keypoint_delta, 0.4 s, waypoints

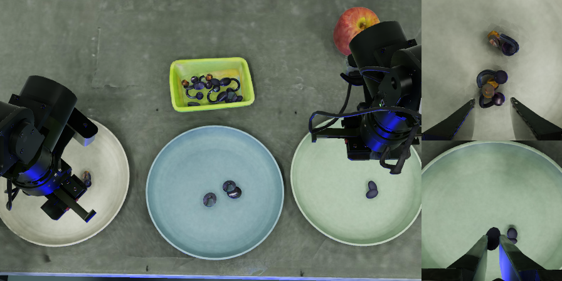R 219 786 263, 0 100 -1, 100 0 2, 8. L -211 829 217, 0 100 -1, 75 -1 -66, 27. Camera 866, 1 94 34, 100 -1 0

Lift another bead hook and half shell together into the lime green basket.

R500501499507499502491500502 L520475516506500519494500477
